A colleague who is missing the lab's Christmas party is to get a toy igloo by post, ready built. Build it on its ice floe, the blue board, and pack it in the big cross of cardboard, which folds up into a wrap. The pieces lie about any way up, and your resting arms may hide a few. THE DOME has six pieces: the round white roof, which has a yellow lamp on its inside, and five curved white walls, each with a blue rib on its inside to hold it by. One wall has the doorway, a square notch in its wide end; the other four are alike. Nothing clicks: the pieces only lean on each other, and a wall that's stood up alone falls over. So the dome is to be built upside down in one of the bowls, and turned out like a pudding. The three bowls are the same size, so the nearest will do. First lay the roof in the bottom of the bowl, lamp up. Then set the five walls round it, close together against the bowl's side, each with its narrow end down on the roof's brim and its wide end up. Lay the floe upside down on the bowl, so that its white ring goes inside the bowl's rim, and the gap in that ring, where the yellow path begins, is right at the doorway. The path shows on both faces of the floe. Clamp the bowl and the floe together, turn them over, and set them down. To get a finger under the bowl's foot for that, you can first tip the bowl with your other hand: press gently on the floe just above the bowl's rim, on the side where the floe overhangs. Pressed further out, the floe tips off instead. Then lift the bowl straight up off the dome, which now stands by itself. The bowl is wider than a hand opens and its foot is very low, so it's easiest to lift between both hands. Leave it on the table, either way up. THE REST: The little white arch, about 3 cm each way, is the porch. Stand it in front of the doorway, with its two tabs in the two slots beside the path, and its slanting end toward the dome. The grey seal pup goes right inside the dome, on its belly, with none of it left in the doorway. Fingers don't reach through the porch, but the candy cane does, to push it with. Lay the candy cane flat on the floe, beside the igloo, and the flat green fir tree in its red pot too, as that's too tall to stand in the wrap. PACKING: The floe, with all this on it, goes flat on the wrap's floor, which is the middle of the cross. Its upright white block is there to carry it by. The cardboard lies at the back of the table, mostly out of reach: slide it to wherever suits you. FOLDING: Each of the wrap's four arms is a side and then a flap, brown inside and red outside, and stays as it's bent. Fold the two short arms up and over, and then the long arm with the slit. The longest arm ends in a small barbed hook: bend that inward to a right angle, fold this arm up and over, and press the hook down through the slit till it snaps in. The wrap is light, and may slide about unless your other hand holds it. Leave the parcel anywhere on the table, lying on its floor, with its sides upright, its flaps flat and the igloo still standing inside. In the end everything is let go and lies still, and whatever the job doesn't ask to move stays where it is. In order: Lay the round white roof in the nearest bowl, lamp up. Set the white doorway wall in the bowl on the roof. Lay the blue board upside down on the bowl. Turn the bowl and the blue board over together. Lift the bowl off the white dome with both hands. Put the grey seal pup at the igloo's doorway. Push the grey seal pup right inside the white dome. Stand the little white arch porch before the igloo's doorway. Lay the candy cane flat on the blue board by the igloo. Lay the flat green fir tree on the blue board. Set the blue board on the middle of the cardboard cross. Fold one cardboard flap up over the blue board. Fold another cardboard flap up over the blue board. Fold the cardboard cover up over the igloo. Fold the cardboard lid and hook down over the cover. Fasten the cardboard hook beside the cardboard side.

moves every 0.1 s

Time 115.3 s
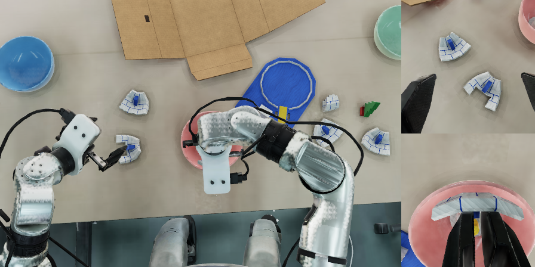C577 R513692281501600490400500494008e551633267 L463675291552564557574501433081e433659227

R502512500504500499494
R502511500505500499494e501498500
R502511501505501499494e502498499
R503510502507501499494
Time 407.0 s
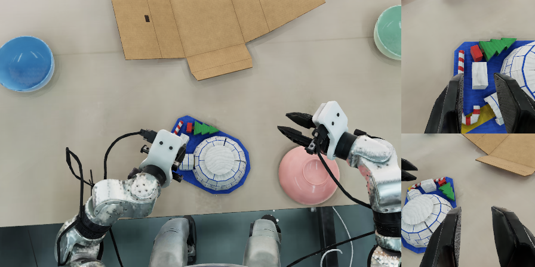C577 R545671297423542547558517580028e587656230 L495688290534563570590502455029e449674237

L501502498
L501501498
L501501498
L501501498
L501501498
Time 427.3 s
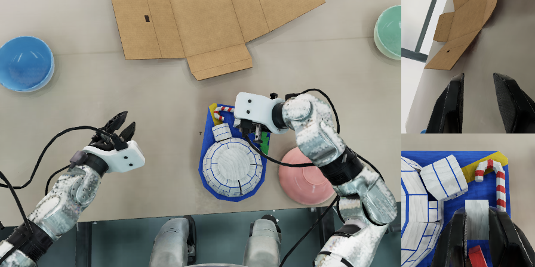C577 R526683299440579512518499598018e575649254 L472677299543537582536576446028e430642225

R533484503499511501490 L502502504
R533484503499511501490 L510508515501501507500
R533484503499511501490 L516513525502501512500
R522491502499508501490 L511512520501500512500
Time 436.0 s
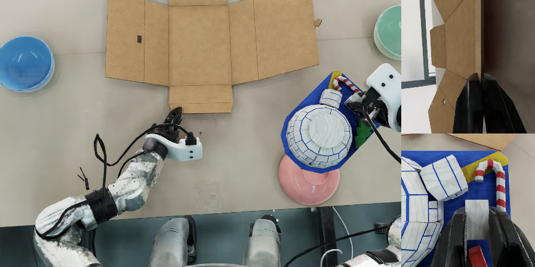C577 R578667305457579544572500570018e586636242 L494696308540539583499591458002e443660244

L489501474500508500498
L492500472500510499498
L489501467500512499498
L488502474500509500498
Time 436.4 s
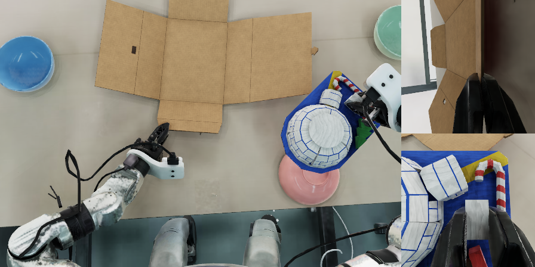C577 R578667305457579544572500570018e586636242 L488696299548539579494591459002e436655237

L492502472499510499498
L488503467499512499498
L487504473498509500498
L490504471498510499498
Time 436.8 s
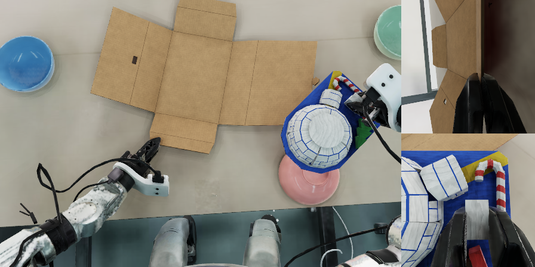C577 R578667305457579544572500570018e586636242 L484696290557538573490591460002e432649230

L486504467498511499498
L484505473498508501498
L486505471497510500498
L482506466497511500498
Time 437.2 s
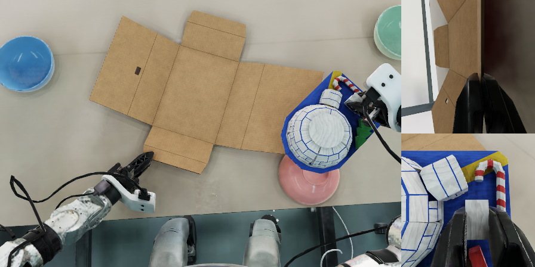C577 R578667305457579544572500570018e586636242 L479695282565538566485591462002e430644226

L483507472497508501498
L484507470497509500498
L482506468497510500498
L482507471497508501498
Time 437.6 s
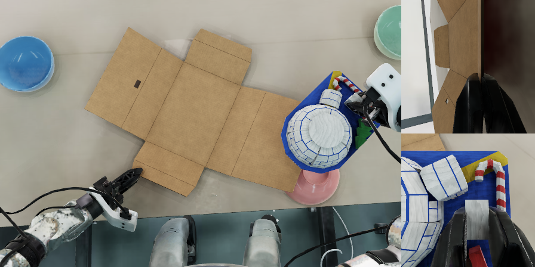C577 R578667305457579544572500570018e586636242 L474695273572537558481592465002e429640223

L485507473496507501498
L485507475496507501498
L484506477496506501498
L486507479496505501498
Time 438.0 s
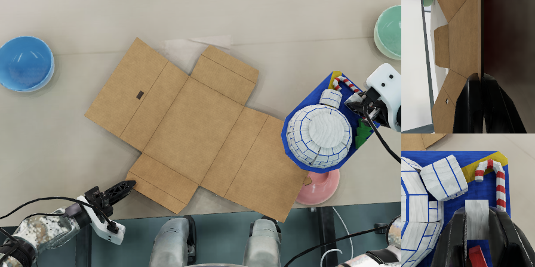C577 R578667305457579544572500570018e586636242 L471695267578537551478592467002e429638221

L489506483496502501498
L490506485497502501498
L490506486496501502498
L490506486496502502498
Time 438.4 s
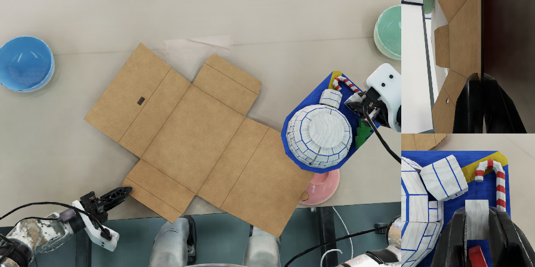C577 R578667305457579544572500570018e586636242 L469695264580537548476592468002e429638221

L489507486496501502498
L490507486496502501498
L490506487496501501498
L492506489496500501498
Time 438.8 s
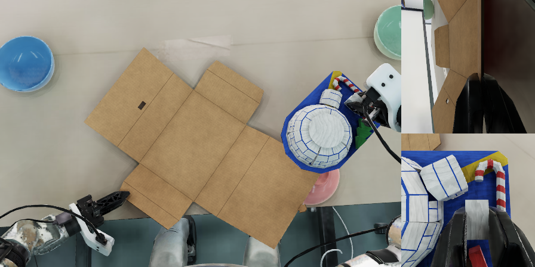C577 R578667305457579544572500570018e586636242 L468695261582537544476592469002e429637221

L494506491496499501498
L494506492496498502518
L494506493496498502518
L494506493496498502512
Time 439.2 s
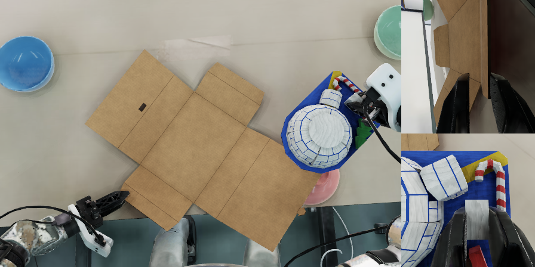C577 R578667305457579544572500570018e586636242 L467695261582537544475592469018e429637221

L494506494497498502500
L494506494497498502500
L494506494496498502500
L494506493496498501500
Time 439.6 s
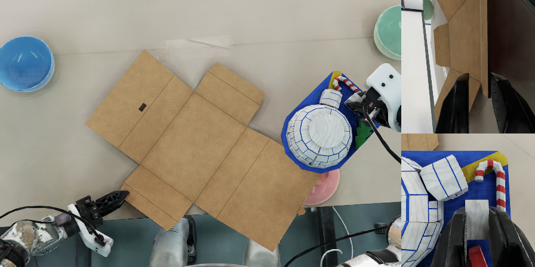C577 R578667305457579544572500570018e586636242 L467695261581537544475592469019e429637221

L494506493496498501500
L494506493496498502500
L495506493496499502500
L495507493496498502500
L494507493496498502500
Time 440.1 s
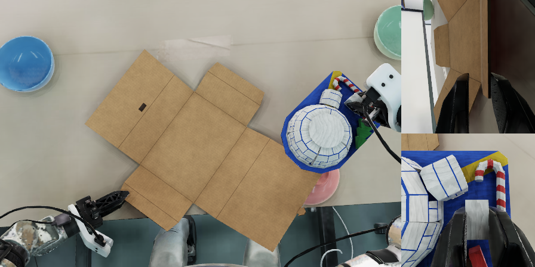C577 R578667305457579544572500570018e586636242 L467695261582537545475592469019e429637221

L494506494496498502500
L495506493496498502500
L495506493496498502500
L495506494497498501500
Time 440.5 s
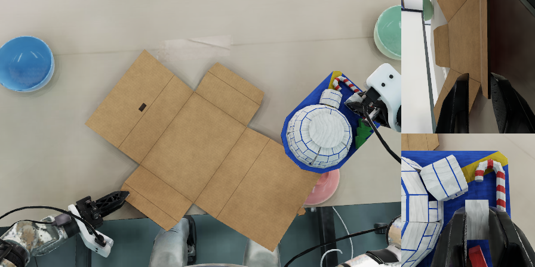C577 R578667305457579544572500570018e586636242 L467695261581537544475592469019e429637221

L494506494496498501500
L494506494496498501500
L495506493496499501500
L495506494497498501500
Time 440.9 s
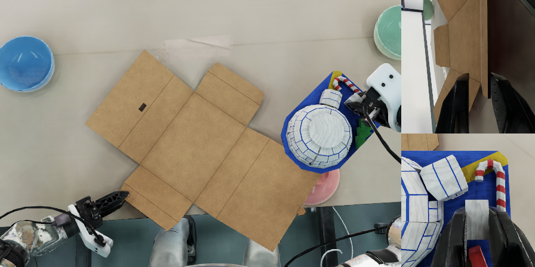C577 R578667305457579544572500570018e586636242 L467695261582537544475592469019e429637221

L496506494497499501500
L496506494496498501500
L495506493496498502500
L495506493496498502500
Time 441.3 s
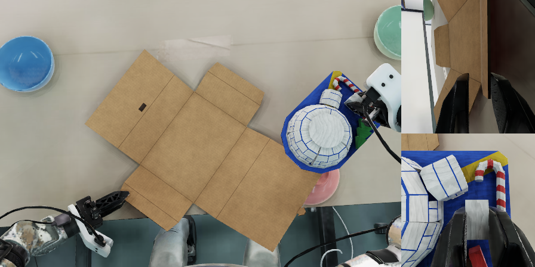C577 R578667305457579544572500570018e586636242 L467695261582537544475592469019e429637221

L494506494496498502500
L495506494496498501500
L495506494496498501500
L495506494496498501500
L495506494496498501500
L495506494496498501500
L496506494496498501500
L496506494497498501500
R495501500 L488502489496498501500
R491501501500499500490 L480499485495497500500
R485500501 L482499481489495497500
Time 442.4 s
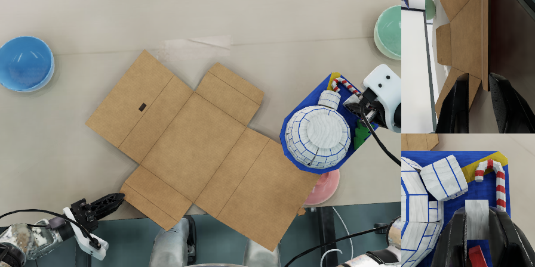C577 R577668305458580544572499569018e586636242 L465694259582536545477592468019e430636220

R481499502501497501490 L487501481485492494500
R473500502501496501490 L494502482482489492495
R470501503501495501490 L496502483481487491495
R464502502500494502490 L499503483480487490495
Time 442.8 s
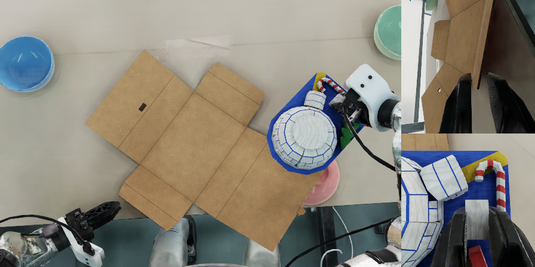C577 R569669305457580542569499572018e586637242 L464693254581535547491587452014e430635219

R464503502500495502490 L502503483480488489500
R461503503501495501490 L502504484480488490500
R458505503501494501490 L503504484480488489500
R457506503501494501490 L503505484480488489500
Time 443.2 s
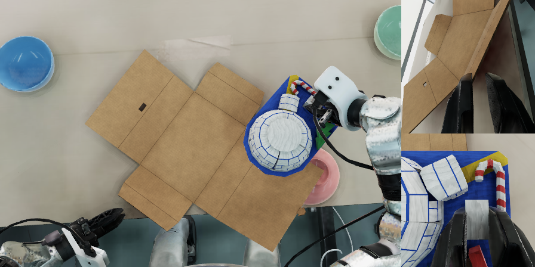C577 R557672306455580539565500576018e584639245 L467692251580532550509577437013e430635218

R457506503501494502490 L504505485480488489500
R458506502502495502490 L504505485480488488495
R458507502502495501490 L504505486481488488495
R458508502502496501490 L504506487481487488500
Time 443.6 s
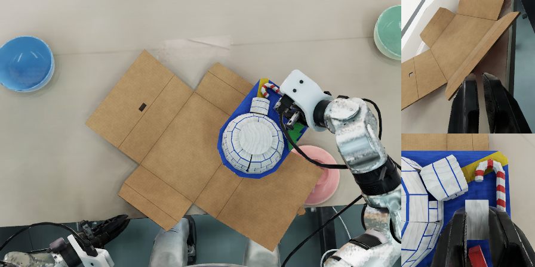C577 R545675306453580537562500579018e581643249 L469692249579529554526564428007e429637218

R459510501501496501490 L503506488481487488500
R460510500501497501490 L503506488481487488500
R460509501502497501490 L502507489482487488500
R461509501502497501490 L501507490482486488493
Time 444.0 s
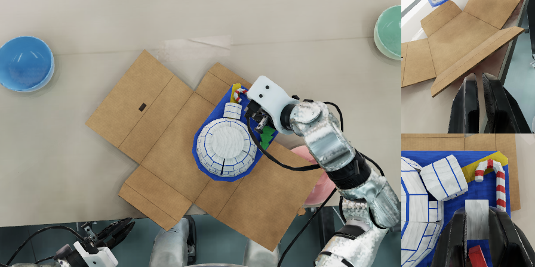C577 R530682305452580535559500581018e574650255 L472692247575526561547544424003e429640218

R463509501502498501490 L500508490482486488493
R466509500 L499508491483486488500
R469508500e484507509 L499508491484486488500
R479504500e491502505 L497507491487490492500
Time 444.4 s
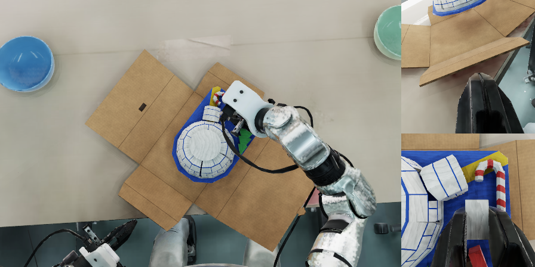C577 R521686305452580536559499581018e568654258 L473693247570523568562527426000e429643218

R480506499 L495508492488490493500
R477504499501497502490 L495509492488490493500
R477504500501497502490 L496509492488490494500
R485501500 L495508492491493497500
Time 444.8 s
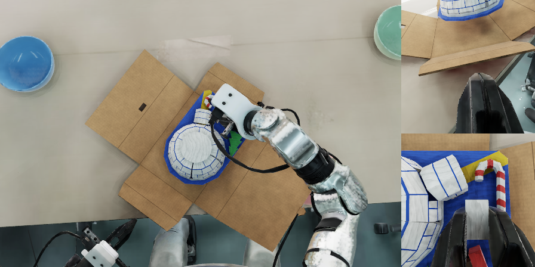C577 R516690304452580535559501581018e565656259 L473693248564521573572515432000e429646218

R487501501 L496508492491491495500
R487501501503499501490 L497509492490490494500
R486502500 L496510492489489494500
R489500500e498498502 L496509492491493496500
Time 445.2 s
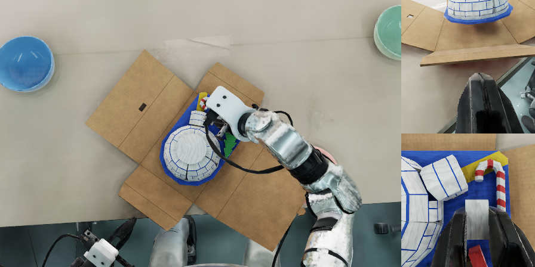C577 R514692304452580536560500580018e563657259 L473694249558520579579506440000e429648217

R489499501e498496503 L498507491492496498500
R487501498501497502490 L497506490494498500500
R484501498501497502490 L497506489494499501500
R486499499501498502490 L497506489494499501500
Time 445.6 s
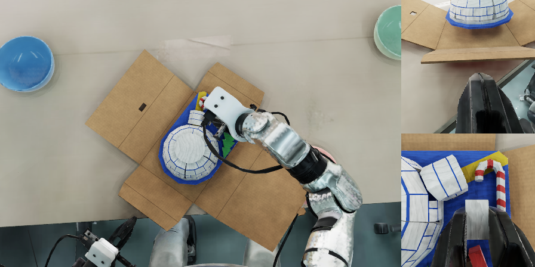C577 R513693304453580536560499580018e563657259 L473694250557520580581504441000e429649217

R489498499 L497506489494499501500
R491496499 L497506489494500501500
R491495499501497502490 L497506489494500501500
R491495499501497502490 L497506489494500501500
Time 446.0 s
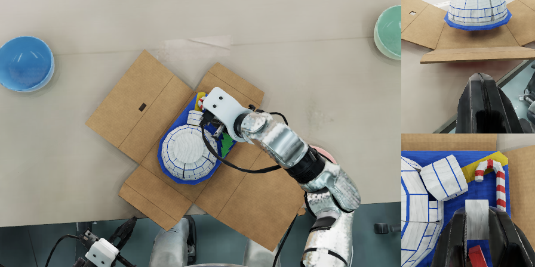C577 R512694304453580536560499580018e563657259 L473694249557520580581503441000e429649217

R491495499501497502490 L497506490495499502500
R492495500502498502490 L497506490495499502500
R492495500502498502490 L497506489495500501500
R492494500502498502490 L497506489494500501500
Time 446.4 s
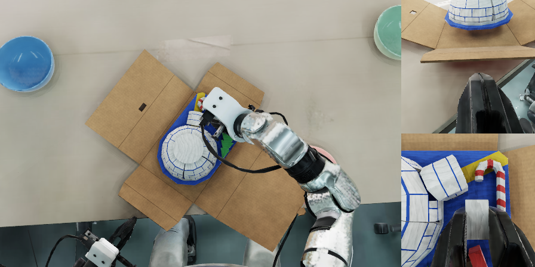C577 R512694304453580536560499580018e563657259 L473695250556521580581503442000e429649217

R491495499502498502490 L497506489494500501500
R492495499501498502490 L497506489494500501500
R491495499501497502490 L497505490495500501500
R491495498501497502490 L497505490495499501500
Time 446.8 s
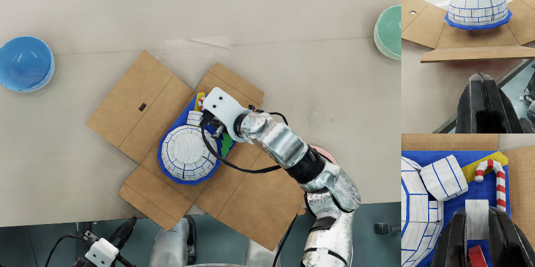C577 R512694304453580536560499580018e563657259 L473695249557521580581503441000e429649217

R492495499501497502490 L497505490495499501500
R491494500502498502490 L497506489495500501500
R492494500502498502490 L498506489494500501500
R491494500502498502490 L497506488494500501500
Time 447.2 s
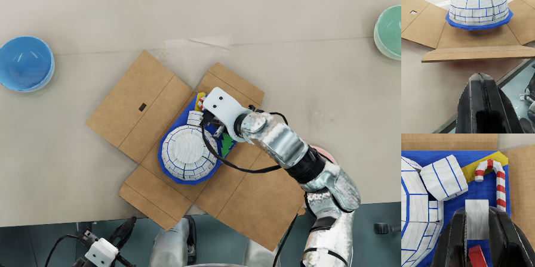C577 R513694304453580536560499580018e563657259 L473695250557521580581504442000e429649217

R491494499501497502490 L498506489494500501500
R491494499501497502490 L497506490495500501500
R491494499501497502490 L497506489495500501500
R492495500502498501490 L497505489495500501500
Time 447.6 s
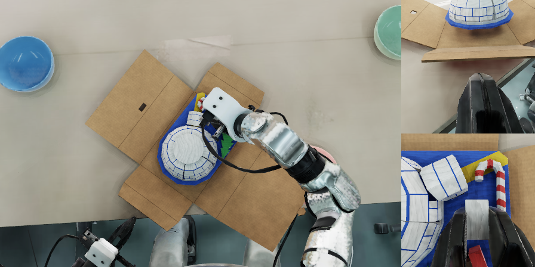C577 R512694304453580536560500580018e563657259 L473695250557521580581504442000e429649217

R492495500502498501490 L498505489495499501500
R492495500502498501490 L498506489494500501500
R491495499501497502490 L498506489494500501500
R491494499501497502490 L498506489494500501500
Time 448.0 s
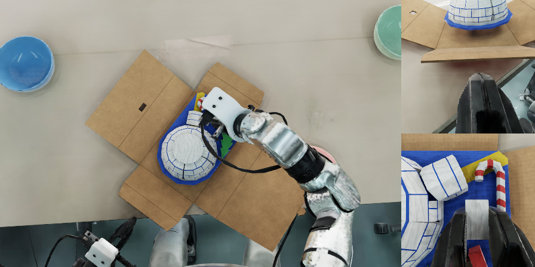C577 R512694304453580536560499580018e563657259 L473695249557521580581503442000e429649217

R492495499501498502490 L497506490495499501500
R493496500 L497506489495500501500
R494496500 L497506489495500501500
R494496499 L498506489494500501500
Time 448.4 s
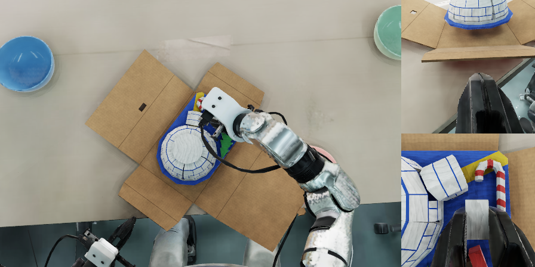C577 R512693304453580536560499580018e563657259 L473695249557521580581504442000e429649217

R494496499 L498506489494500501500
R494496499 L498506489494500501500
R494496499 L497506489495500501500
R494496499 L497506490495499501500
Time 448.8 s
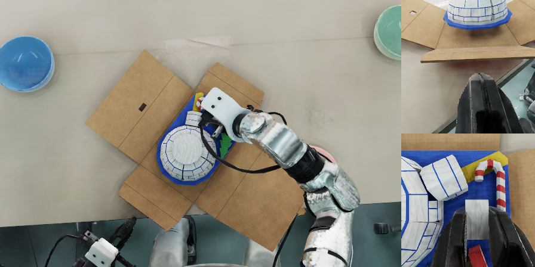C577 R512693304452580536559499581018e563657259 L473695249557521580581504441000e429649217

R495496500 L497506490495499501500
R495497500 L498506489494500501500
R495497500 L498506489494500501500
R495497500 L498506489494500501500
R495497500 L498506490495499501500
